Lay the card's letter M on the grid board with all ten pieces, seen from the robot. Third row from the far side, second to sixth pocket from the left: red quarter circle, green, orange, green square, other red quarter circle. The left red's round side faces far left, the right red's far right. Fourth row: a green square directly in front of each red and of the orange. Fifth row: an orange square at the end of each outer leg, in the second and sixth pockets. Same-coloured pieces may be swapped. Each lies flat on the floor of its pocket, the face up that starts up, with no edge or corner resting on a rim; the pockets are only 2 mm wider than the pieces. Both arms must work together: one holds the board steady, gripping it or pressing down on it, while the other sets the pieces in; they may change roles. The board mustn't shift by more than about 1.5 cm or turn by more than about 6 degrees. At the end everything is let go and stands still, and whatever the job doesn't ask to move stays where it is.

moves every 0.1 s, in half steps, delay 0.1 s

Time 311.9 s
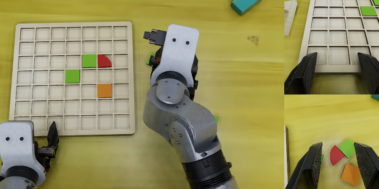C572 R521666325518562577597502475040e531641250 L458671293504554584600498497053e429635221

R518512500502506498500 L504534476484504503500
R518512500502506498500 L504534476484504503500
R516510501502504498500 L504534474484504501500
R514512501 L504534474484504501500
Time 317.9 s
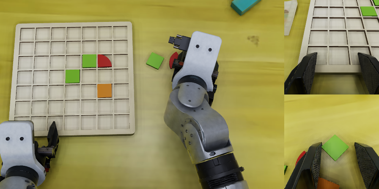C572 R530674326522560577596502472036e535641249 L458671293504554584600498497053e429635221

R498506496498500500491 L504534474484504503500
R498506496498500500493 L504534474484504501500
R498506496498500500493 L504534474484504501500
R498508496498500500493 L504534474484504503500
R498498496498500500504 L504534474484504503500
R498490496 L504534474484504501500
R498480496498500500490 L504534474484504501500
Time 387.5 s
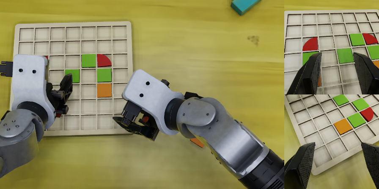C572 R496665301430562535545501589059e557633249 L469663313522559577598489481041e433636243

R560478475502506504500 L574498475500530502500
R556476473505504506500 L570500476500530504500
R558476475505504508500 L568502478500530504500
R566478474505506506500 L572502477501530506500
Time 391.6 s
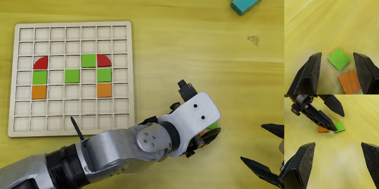C572 R547659282432555549560501580059e576617216 L534669294572559538548497412041e461636260

L500524498
L498512500
L498508498
L498506496498502502485
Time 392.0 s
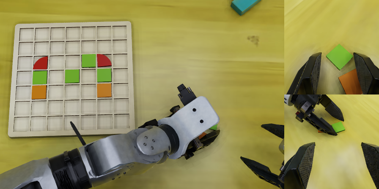C572 R547660282432555549560501580059e576617216 L534673294572557538548498412041e461637259

L496506496498502502485
L496506496498502502491
L496506496498502502493
L496506496498502502493
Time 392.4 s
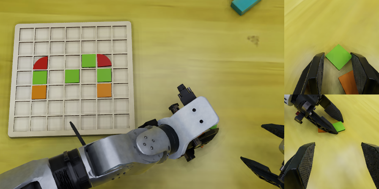C572 R547660282432555549560502580059e576617216 L534673294573557538547498412033e461637259

L498506496498500502494
L496498498498500502504
L496490498498500504490
L498480496
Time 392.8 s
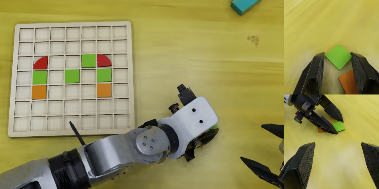C572 R547660282432555549560502580059e576617216 L534673293572558537547498412033e461637259

L500468500498500500504
L485460507
L469456513498498500500
R482502506 L448462521496494502500
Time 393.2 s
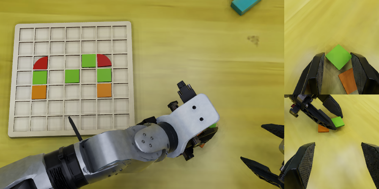C572 R547660282432555549560502580059e576618216 L530668295571559537547499412033e458635260

R465504513500498498500 L438466524496492504500
R457502514 L442474521496492502500
R443506515498494498500 L440476523496492502500
R431510518498492498500 L436480526494492503500
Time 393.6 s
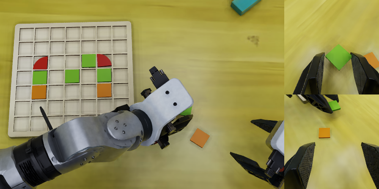C572 R541660285433556548559501581059e575619219 L520664299568562540552499414033e451632261

R426510521498492498500 L432484528494490505500
R423514517496492498500 L434484528494490505500
R421516517496492496500 L432482528496490504500
R417516519494490497500 L426484531496490504500
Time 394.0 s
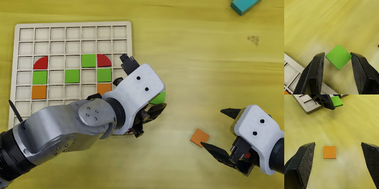C572 R528661290431557545555501583059e573624226 L507663304562567542557499418033e444629261

R417516519496490496500 L428486531496490502500
R417520517496490496500 L429488533496490502500
R419520519496490496500 L427490533494490503500
R423520519495490494500 L423490537496488504500
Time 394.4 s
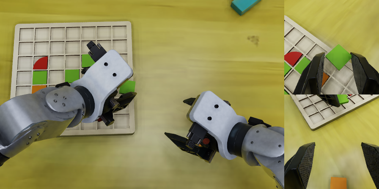C572 R515663294429558541551501586059e569629235 L496663307558569543561498421033e438626260

R430522520497490494500 L421490539496488504500
R435520518497492494500 L425492539498488504500
R437518518497492494500 L421494541498486504500
R438518520499492494500 L421496541498486504500
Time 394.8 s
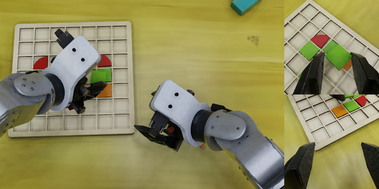C572 R502666298429561535546502589059e560633245 L482663313553573543566497425033e434622259

R451514514500494496500 L435494534500488504500
R457516514500494498500 L437498532498490504500
R457514514 L435502532498490504500
R465506511 L446500527500492504500
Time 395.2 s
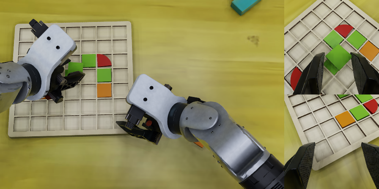C572 R494670301429563533544503590059e555634250 L472664317549575544569496428033e432620259

R475506508 L452502522502494504500
R479506508506496499500 L458504522
R481500508506496499500 L464502519
R484500503504496500500 L471502517
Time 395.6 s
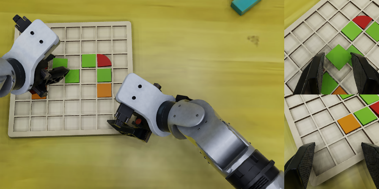C572 R491672302429563533544503590059e551635251 L466667320547576544571497429033e432619259

R490502503 L481504514
R492508499 L483502512
R495512494 L487498509
R499518490 L489496507
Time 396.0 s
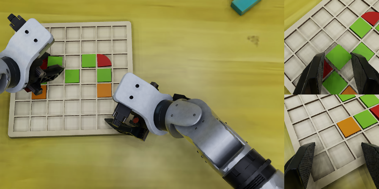C572 R491673302428561534543501590059e551636251 L465668320548576545570498429033e432620259

R501522486 L488496505
R503526484 L490494505
R505530484 L492494505
R506534481495498494500 L492492505
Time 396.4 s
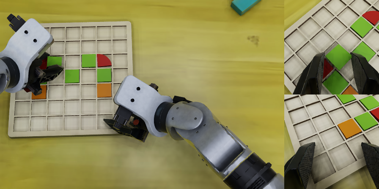C572 R490673302426558535543500590059e551636250 L465668321547576545570498429033e432620259

R508538479495500492500 L492492505
R508536481493500491500 L492494505
R508536481491500489500 L490494505
R510536481489500489500 L491494507
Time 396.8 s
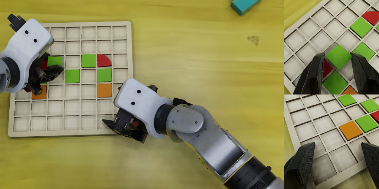C572 R490672302425556536542499591059e551637249 L465668320548576545570498429033e432620259

R510536481489500489500 L491494507
R510536481489500489500 L491494507
R510536481489500489500 L490492505
R510536481489500489500 L490492505
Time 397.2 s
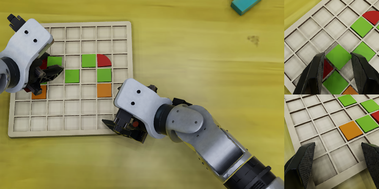C572 R490672302425556536542499591059e551637249 L465668321547576545570498429033e432620259

R510536481489500489500 L491492507
R510536481489500489500 L493492507
R510536481489500489500 L493492507
R510536481489500489500 L490492505
R510536481489500489500 L491492507
R510536481489500489500 L493492507
R510536481489500489500 L491492507
R510536481489500489500 L493492507
R510536481489500489500 L491492507
R510536481489500489500 L491492507
R510536481489500489500 L491492507
R510536481489500487500 L491492507
R510536481489500487500 L491492507
R510536481489500489500 L493492507
R510536481489500489500 L494494505
R510536481489500489500 L496496504
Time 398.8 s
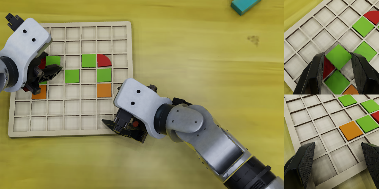C572 R490672302425556536542499591059e551637249 L464668321547576545571498430033e432619259

R512536481489500489500
R512536481489500489500
R510536481489500489500
R510536481489500489500
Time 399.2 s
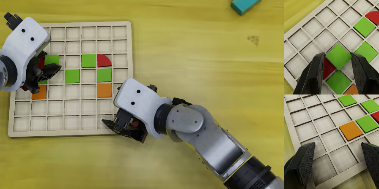C572 R490672302425555536542499591059e551637249 L464668321547576546571498430033e433619259

R512536481489500489500 L504506502498498504500
R512536481489500489500 L506514503497496508500
R512536481489500489500 L506518501497498508500
R512536481491502489500 L500522498497498506500
R512536481491502487500 L498516496
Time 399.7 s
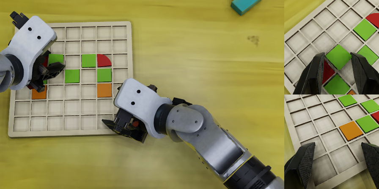C572 R490672302425555536542499591059e551637249 L465669322544577545572500431033e434620260

R510536481489500487500 L500510498
R512536481489500487500 L504508500
R512536481489500489500 L508508501
R512536481489500489500 L510506503
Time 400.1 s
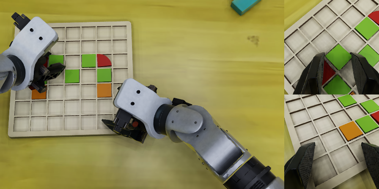C572 R490672302425556536542498591059e551637249 L466670322543578545573500431033e435620261

R512536481489500489500 L508504501
R512536481489500489500 L508504499
R512536481489500489500 L508502499
R512536481489500489500 L508500499500502500514
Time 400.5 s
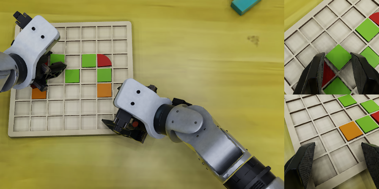C572 R490672302425555536543498590059e551637249 L466670323543578545573500432033e435620261

R512536481489500489500 L506498499500502500512
R513536483489500489500 L502496500500502500508
R512536481489500489500 L498494498
R512536481489500487500 L498496498
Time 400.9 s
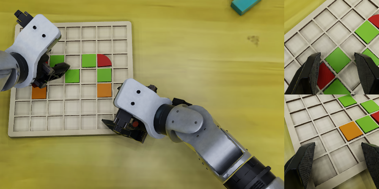C572 R490672302425555536542498591059e551637249 L466669323543578546573500432044e435620261

R512536481489500487500
R512536481489500489500 L504500498
R512536481489500489500 L504502498
R512536481489500489500 L504502498
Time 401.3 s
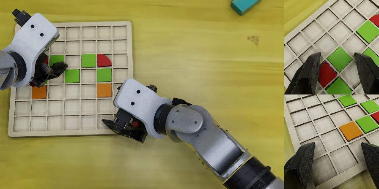C572 R489672302425555536542498591059e551636250 L466669323543578546573500431044e435620261

R512536481489500489500 L504502498
R512536481489500489500 L504502498
R512536481489500489500 L504502498
R513536483489500487500 L504502496
R513536483489500487500 L502502496
R512536481489500489500 L502502496
R512536481489502489500 L502502498
R512536481489502489500
R512536481489500489500
R512536481489500489500
R512536481489500489500 L502502498
R512536481489500489500
R505514493489500487500 L502494498
R500490504489500487500 L500486498
R502478502489502489500 L502474498
R502466500495502494500 L502466498
R509454491 L523464488502504496500
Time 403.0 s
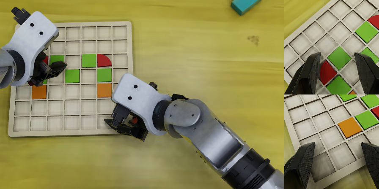C572 R492672302430564533544502590059e552635251 L465666323542579545572501431044e434618261

R513444485502498504500 L544466476502508496500
R528448475505500508500 L565476464503516492500
R539458468505500508500 L572486457503520492500
R541462468507500507500 L570490458505520490500
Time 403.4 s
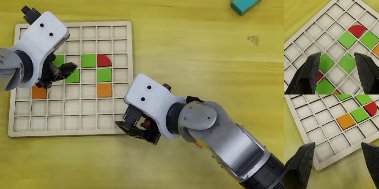C572 R499667298431564534546502589059e558633247 L474662318548577543567500426044e433618261

R541462470507500507500 L573490459505522490500
R543466466507500509500 L576494455505524490500
R549466467509500509500 L580496455505524490500
R526468482509498509500 L555498467501516492500
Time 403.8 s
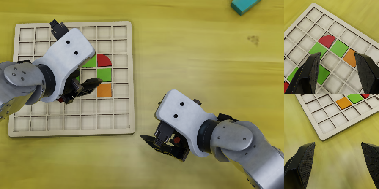C572 R510665291431563536549503587059e566631238 L486660311557573539557500418044e434620260

R527470484509498507500 L555500465501518492500
R534474477507500507500 L561504462501520492500
R551478467507502507500 L576504453503524490500
R529474483509500507500 L551504467503516494500
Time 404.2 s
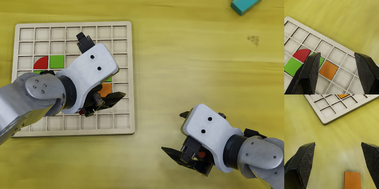C572 R518663286431561538550504586059e571627230 L496660305565569532547498412044e436623260

R525474488511498507500 L549504467503516494500
R529478483509498507500 L559506465503518492500
R542484474507500505500 L574508455503524490500
R527482492509500505500 L551506467501516494500
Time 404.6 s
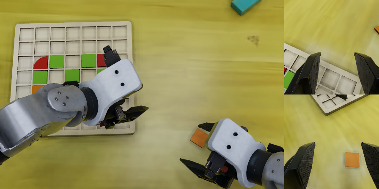C572 R524662282430559539551503586059e574623223 L505661301570566528539498408044e439625261

R526482494509500505500 L549508467501516494500
R529484487507502505500 L557510463501518492500
R535488483 L563510460503520490500
R531486489506500503500 L557514463501518492500
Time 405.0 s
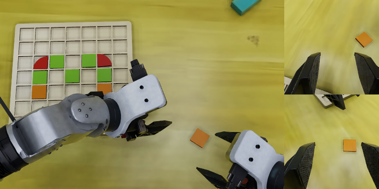C572 R531661278429557542553503585059e575619216 L516662294576562520527497404044e444628262

R525486492506500503500 L551514465501518494500
R523490490 L545514470499516494500
R514490497 L526510482500510496500
R508492499 L523508486502506496500
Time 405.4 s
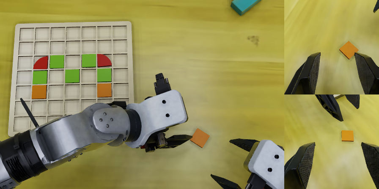C572 R535660276429556543553502585059e575617213 L522664290579560514520497402044e448630262

R506494497 L523508484
R508496495 L525508484
R506494497 L521510484500504498500
R506494499 L517510486
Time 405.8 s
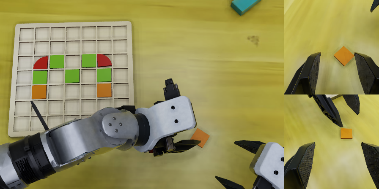C572 R537660275429556543553502585059e575616212 L526665288580558512517497401044e450631262

R502496500 L513512487
R500496500 L513512487
R498496500 L513514487
R498496500 L511510489
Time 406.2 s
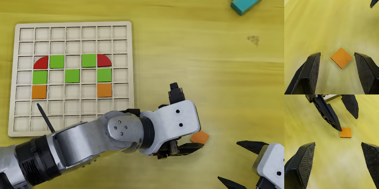C572 R537660275429556543553502585059e575616212 L528667287580559512517498401044e452632262

R498496500 L507506491
R498496500 L505502491
R498496500 L503502492
R498496500 L503502492
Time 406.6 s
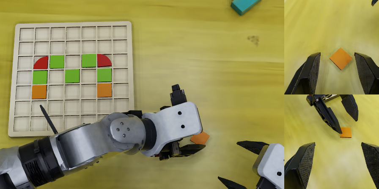C572 R537660275429555543553501585059e575616212 L528668287580559512517498401044e452633262

R498496500 L505502491
L505500491
L503502492
L505502491
L505500491
L503502492
L505500491
L505500491
L503500492
L503500492
L505500491
L505500490
L505500491
L505500491
L505500491
L503500492
L503500492
L505500491
L505500490
L505500491
L505500491
L505506490
L505512490
L505514490498504498500
L507514489
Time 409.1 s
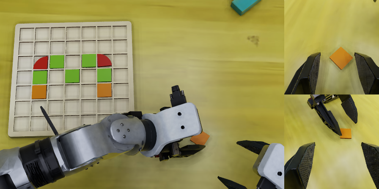C572 R537659275429555543553501585059e575616212 L528669287580559513517498401044e453633261

L507514489
L507508489
L505504491
L505502490
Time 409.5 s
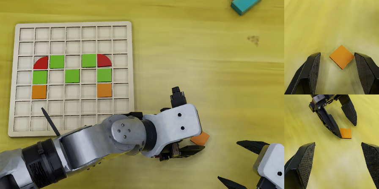C572 R537659275429555543553501585059e575616212 L528671287580559512516498401044e453634261

L505502490
L505500490
L505502490
L505502490
L505502490
L505500490
L505500490
L503500492
L503500492
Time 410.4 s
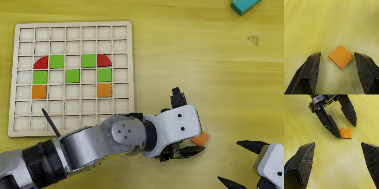C572 R537659275429555543553501585059e575616212 L528671287580558511516497401044e453634261

L503500494
L503498494
L503498494
L503498494
L503500494
L503500494
L503500494
L503500494
L503500494
L503498494
L502498496
L502498496
hold
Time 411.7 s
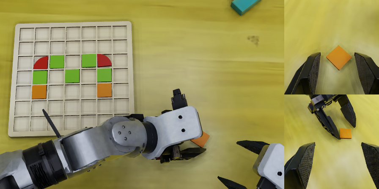C572 R537659275429555543553501585059e575616212 L529671286581558511516497401044e453634261

hold
L500504500
L500508500
L498512500
L496516500
L498512500
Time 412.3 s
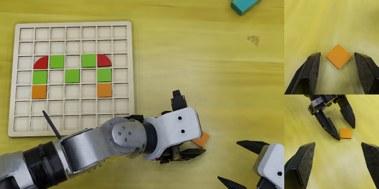C572 R537659275429555543553501585059e575616212 L528672286581558511515497401044e453634260

L498508500
L498506498498500502482
L498506498498500502482
L496506498498500502489
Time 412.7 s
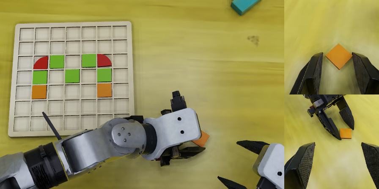C572 R537659275429555543553501585059e575616212 L529672286581557511515497401033e453635260

L496506498498500502494
L496506498498500502494
L498506498498500502494
L498498498498500502504
L496490498
L498478498
L500466502
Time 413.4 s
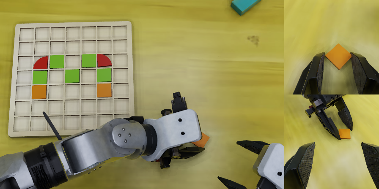C572 R537659275429555543553501585059e575616212 L528672285580559510514497401033e453634260

L489456513500496498500
L474454520500492500500
R485502509 L451460535498484502500
R471504517 L443464539498478504500
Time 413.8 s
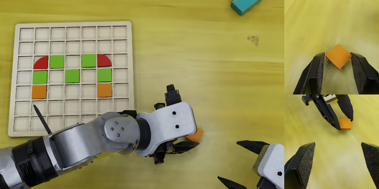C572 R537659275429555543553501585059e575616212 L525667288579560512517497402033e450632261

R465508517498498498500 L445470539498478504500
R455514518496498496500 L445476539498478504500
R446516525496496496500 L437480542496478504500
R442516527494496497500 L434482546497476506500
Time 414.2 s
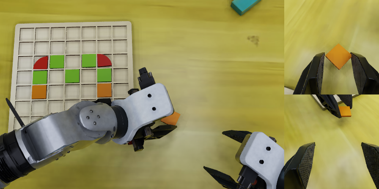C572 R529659281428555543551500586059e575620218 L513663295573564523531498405033e443628261

R438522528494496497500 L432486546497474506500
R434524528493496495500 L432488546497474506500
R432522528493496495500 L432488548498474504500
R436526528493496493500 L430492546496474504500
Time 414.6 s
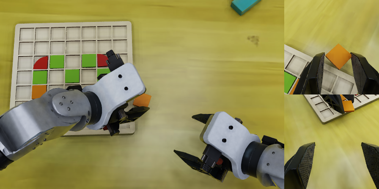C572 R517661287427556540549501587059e571627229 L501662302566568531544498410033e438626260

R436526530493496493500 L426494551494474505500
R441526531493496493500 L428496549494474505500
R441528531495496492500 L428498551495474507500
R441528531495496492500 L426496553497472506500
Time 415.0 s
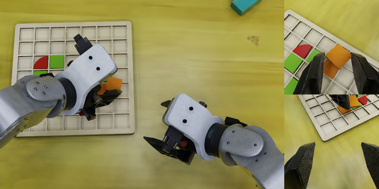C572 R505663293427558536546502589059e565632239 L489663310558572538557497418033e436623260

R452524526497496492500 L438496544496476504500
R456522528497496492500 L439500542498478502500
R452524528499496494500 L438502544498478504500
R450522529 L438504546500480504500
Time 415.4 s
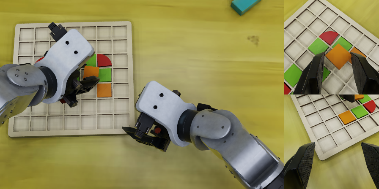C572 R496667298428561533544503590059e557634247 L480665315551575542566496425033e435622260

R458524526501498494500 L444508543500486504500
R470520519 L461512532502492502500
R477518514 L472514523
R489514509 L485506513
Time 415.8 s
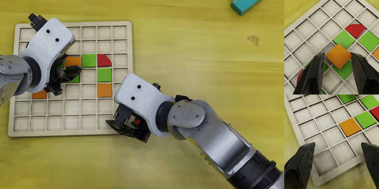C572 R492672301429563533544503590059e552635251 L473667320548576544570497429033e435621261

R489510507 L489502509
R492508501 L493498507
R496514496 L493496507
R499518492 L494496505
